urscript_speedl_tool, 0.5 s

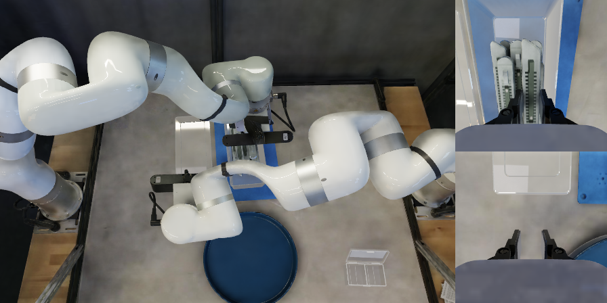R -99 939 242, -2 96 27, 100 0 7, 26. L 60 893 486, 0 100 0, 100 0 9, 22. Camera 978, -1 90 43, 100 1 0

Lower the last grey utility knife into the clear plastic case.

speedl(in_tool([0.000, 0.000, 0.000, 0.00, 0.00, 0.00]), a=5) # right
rq_move(183) # right
speedl(in_tool([0.000, 0.000, 0.029, 0.00, 0.00, 0.00]), a=5) # left
rq_move(255) # left
